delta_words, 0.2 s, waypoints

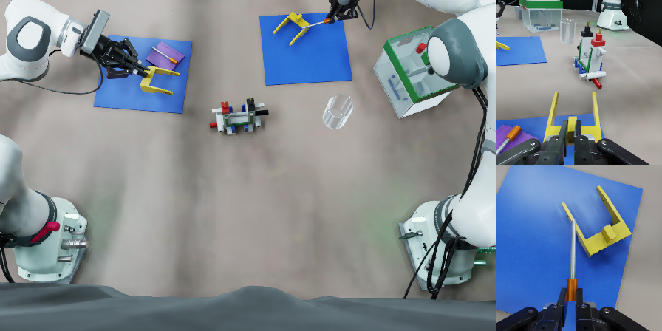R 265 1075 801, -30 95 -9, -35 -3 93, 13. L -290 1042 594, 84 46 -28, -26 -10 -96, 10. Camera 1146, 1 96 29, 100 -1 0

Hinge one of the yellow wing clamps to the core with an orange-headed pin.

R left 36 down 4 near 20 tipaway 1 ccw 9 close 13 L right 1 down 5 near 4 tipnear 9 tipleft 5 close 10
